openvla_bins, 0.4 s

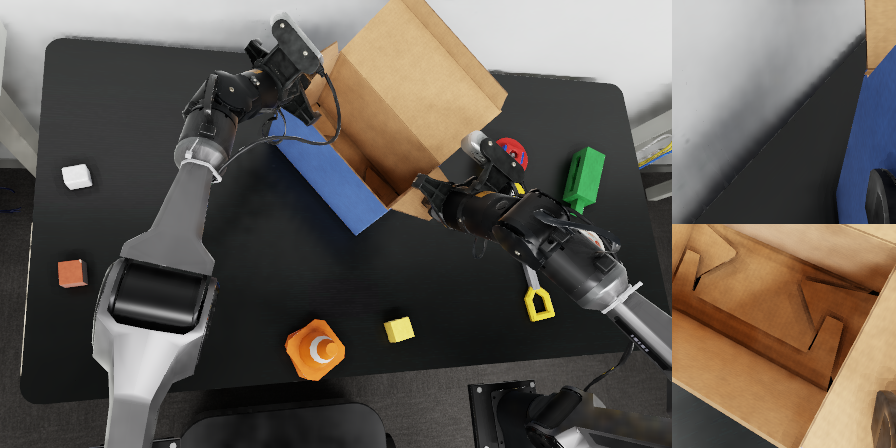R 141 -37 741, -34 -20 92, 79 48 39, 0. L -44 -233 777, 46 -41 79, 64 77 3, 3. Camera 850, 25 -24 -94

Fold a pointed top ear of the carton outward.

133 133 127 129 128 128 0 127 128 129 128 128 127 0
